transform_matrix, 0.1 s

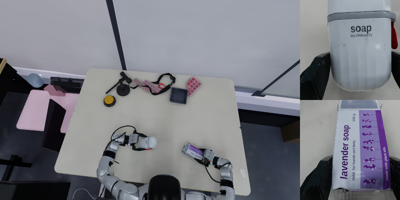R 232 -226 24, 34 74 -58, 90 -43 -2, 58. L 270 94 73, -4 -94 -35, -100 4 0, 67. Camera 71 57 1116, 42 2 -91, 6 -100 0
right matrix: 0.264 0.903 0.339 0.232 0.520 -0.430 0.738 -0.226 0.812 -0.019 -0.583 0.024; gripper: 0.058
left matrix: -0.011 -0.999 -0.036 0.270 -0.346 0.038 -0.938 0.094 0.938 0.002 -0.346 0.073; gripper: 0.067

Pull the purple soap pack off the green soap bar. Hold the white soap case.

right matrix: 0.269 0.899 0.346 0.231 0.518 -0.438 0.735 -0.225 0.812 -0.018 -0.584 0.024; gripper: 0.017
left matrix: -0.011 -0.999 -0.036 0.270 -0.346 0.038 -0.938 0.094 0.938 0.002 -0.346 0.074; gripper: 0.026
